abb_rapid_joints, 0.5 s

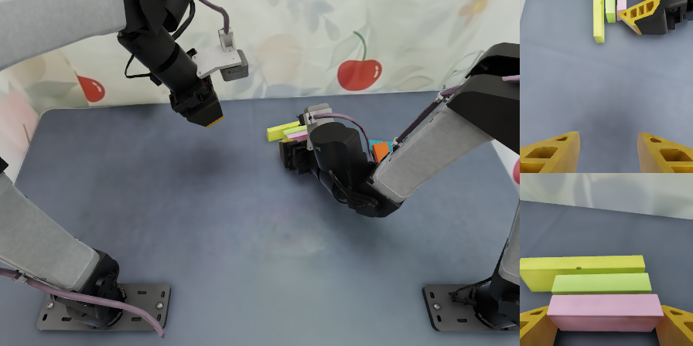R joints 50 114 35 51 29 14, 335 -30 24, 87 29 -41, 31 -95 -1, 61. L joints -19 91 75 -57 21 51, 307 144 145, 14 -42 -90, -95 -31 0, 37. Camera -100 59 542, 56 0 -83, 0 -100 0
T_ROB_R: MoveAbsJ [50.3,114.2,35.3,51.4,29.3,14.4], vmax, fine, tool0;
T_ROB_R: g_MoveTo 60.8;
T_ROB_L: MoveAbsJ [-18.6,91.3,74.5,-57.0,21.4,50.6], vmax, fine, tool0;
T_ROB_L: g_MoveTo 36.8;

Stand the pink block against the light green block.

T_ROB_R: MoveAbsJ [49.8,114.4,35.2,51.9,27.2,14.1], vmax, fine, tool0;
T_ROB_R: g_MoveTo 54.0;
T_ROB_L: g_MoveTo 37.5;
